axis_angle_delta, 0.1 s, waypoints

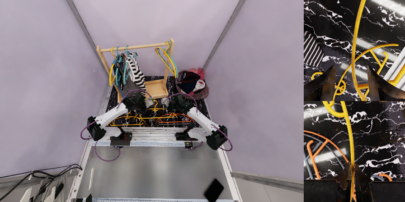R 214 -108 161, 26 67 -69, 96 -25 12, 5. L 200 107 162, 30 -40 -87, -91 -40 -13, 43. Camera -180 12 952, 52 1 -86, 1 -100 -1

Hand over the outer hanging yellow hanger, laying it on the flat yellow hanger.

right position: 0.0 0.0 -0.1; rotation: -0.69 -0.17 0.70 0.7; gripper: 0.0
left position: 0.2 -0.5 -1.0; rotation: -0.48 0.88 0.06 1.0; gripper: 4.4
